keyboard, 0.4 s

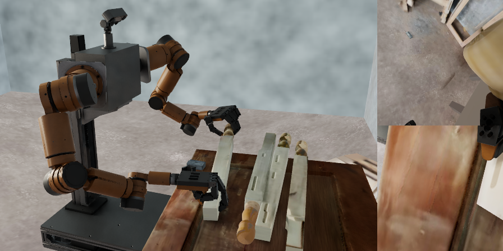R 87 834 1376, 15 99 8, -73 5 69, 44, tips -90 -70 152, -112 -133 147, -86 -150 146, -37 -90 44, -19 -109 36. L 240 825 2120, 33 90 -28, 90 -39 -18, 36, tips -99 73 150, -106 126 147, -73 132 144, -37 90 42, -18 109 35. Camera 870, 0 34 94, 100 0 0

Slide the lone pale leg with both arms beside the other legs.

R> d10 r7 s15 e1 index 0 -1 1 middle 0 -1 1 L> d30 r8 s20 e1 z2 index 0 0 2 middle 1 0 3
